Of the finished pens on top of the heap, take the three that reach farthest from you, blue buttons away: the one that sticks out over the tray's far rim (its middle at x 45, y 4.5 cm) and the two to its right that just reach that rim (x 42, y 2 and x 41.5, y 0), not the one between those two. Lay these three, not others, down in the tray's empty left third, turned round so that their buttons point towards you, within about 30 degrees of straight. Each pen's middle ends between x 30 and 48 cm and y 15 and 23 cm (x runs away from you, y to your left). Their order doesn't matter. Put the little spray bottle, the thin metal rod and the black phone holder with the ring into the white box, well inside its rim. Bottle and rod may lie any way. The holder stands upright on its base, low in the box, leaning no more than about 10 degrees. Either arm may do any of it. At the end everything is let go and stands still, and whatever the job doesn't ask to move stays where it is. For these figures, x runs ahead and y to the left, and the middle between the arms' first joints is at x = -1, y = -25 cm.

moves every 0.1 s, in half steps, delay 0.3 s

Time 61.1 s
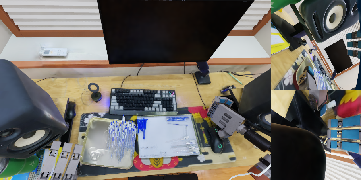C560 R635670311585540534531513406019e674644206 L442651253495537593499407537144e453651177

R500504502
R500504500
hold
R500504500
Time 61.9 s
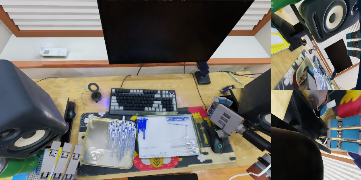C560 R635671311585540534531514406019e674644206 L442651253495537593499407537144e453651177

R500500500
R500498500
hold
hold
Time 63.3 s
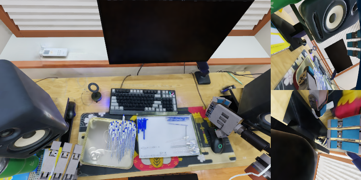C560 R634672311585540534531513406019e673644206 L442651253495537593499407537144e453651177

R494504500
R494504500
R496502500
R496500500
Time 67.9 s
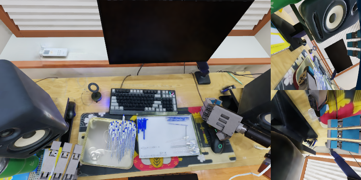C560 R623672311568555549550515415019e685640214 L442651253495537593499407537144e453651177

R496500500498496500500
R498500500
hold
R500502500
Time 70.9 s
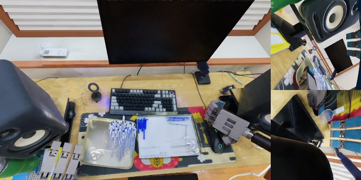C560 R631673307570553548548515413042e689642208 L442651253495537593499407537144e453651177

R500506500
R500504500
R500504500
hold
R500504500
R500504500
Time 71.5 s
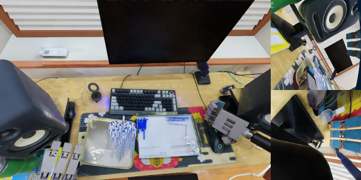C560 R631674307571553548548515413042e689642207 L442651253495537593499407537144e453651177

R500504500
R500500500
hold
R500500500
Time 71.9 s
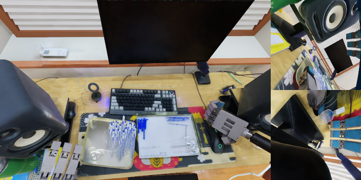C560 R631674307570552548548515413042e689643207 L442651253495537593499407537144e453651177

hold
R500502500500500500490
R500502500500500500490
R500504500500500500491
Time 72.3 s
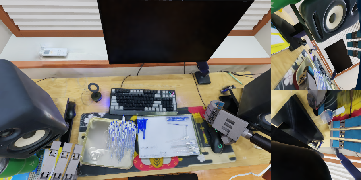C560 R631674307570552548548515413042e689643207 L442651253495537593499407537144e453651177

hold
R500504500500500500493
hold
R500502500500500500496
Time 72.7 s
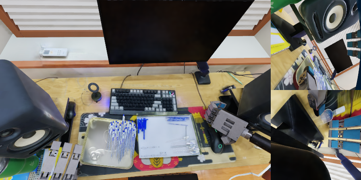C560 R631675307570552548548515413029e689643207 L442651253495537593499407537144e453651177

R500502500500500500493
hold
hold
hold
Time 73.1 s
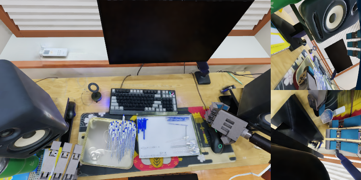C560 R631675307570552548548515413017e689643207 L442651253495537593499407537144e453651177

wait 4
R498494498
R496490498
R484480493498498504500
R475474487494498508500
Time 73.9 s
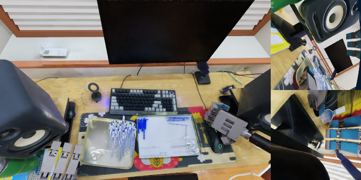C560 R631675307571552548548515413016e689643207 L442651253495537593499407537144e453651177

R461468478489494512500
R447464470487490515500
R443468467485488517500
R443474467485488519500
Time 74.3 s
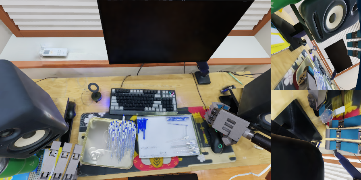C560 R626671304567557546548513413016e689642209 L442651253495537593499407537144e453651177

R439478469487486523500
R437484471489484528500
R437486477491486532500
R435486481490488536500
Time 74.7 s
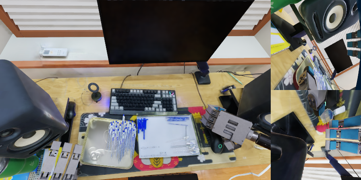C560 R614665297554572545554511417016e689640214 L442651253495537593499407537144e453651177

R433490483495488532500
R433494485501490526500
R433500483505490518500e484502499
R431504481509488512500
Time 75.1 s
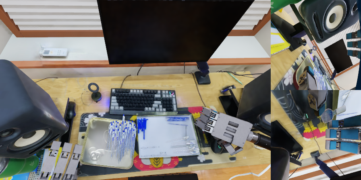C560 R601662292532584543559518421016e691639215 L442651253495537593499407537144e453651177

R429506479512486507500
R433508479514486501500
R437520487517482489500
R444532496519478479500
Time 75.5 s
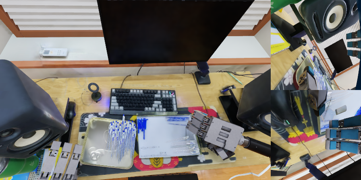C560 R584661288514585550563532429016e688638217 L442651253495537593499407537144e453651177

R470524505515486483500
R494518508509496488500
R498508504504498494500
hold
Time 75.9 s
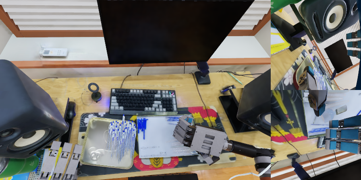C560 R571666286514577562574533442016e684633226 L442651253495537593499407537144e453651177

hold
hold
hold
R500502500
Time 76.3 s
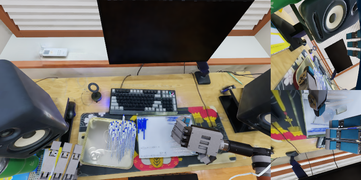C560 R571668286516575564577532444016e682632228 L442651253495537593499407537144e453651177

R500504500
R502506502500500498500
R502504502
R500504502502500498500
R500504500
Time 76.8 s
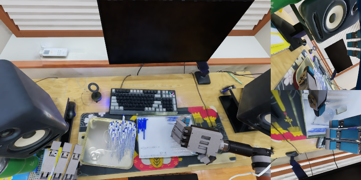C560 R571668287516575564577532444016e682632228 L442651253495537593499407537144e453651177

R500504500502500498500
R500504502
R500504500500500498500
R500506500
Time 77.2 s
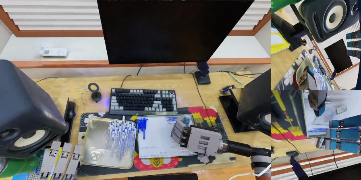C560 R571669287517574565577531445016e682632228 L442651253495537593499407537144e453651177

R500504502502500498500
R500504502
hold
R500504500500500498500
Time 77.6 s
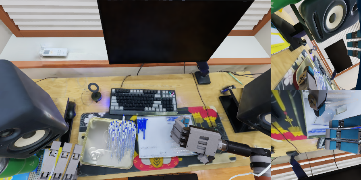C560 R571670287518573566578531445016e681632228 L442651253495537593499407537144e453651177

R500504500502500496500
R500504500
hold
hold
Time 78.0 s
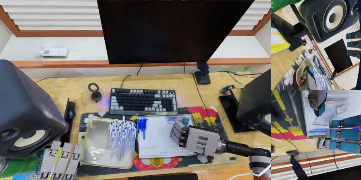C560 R571671287519572567578530445016e681632227 L442651253495537593499407537144e453651177

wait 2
R500500500500500500523
R500500500500500500523
R500500500500500500508
hold
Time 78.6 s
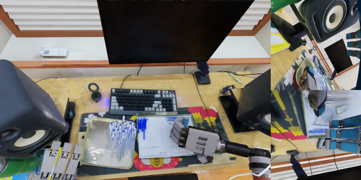C560 R571671287520572567578530445016e680632227 L442651253495537593499407537144e453651177

hold
hold
R500500500500500500508
R500500500500500500508
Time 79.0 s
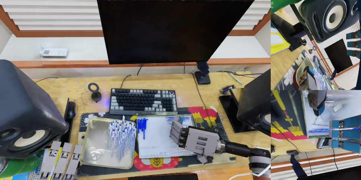C560 R571671287520572567578530445033e680632227 L442651253495537593499407537144e453651177

hold
hold
hold
hold
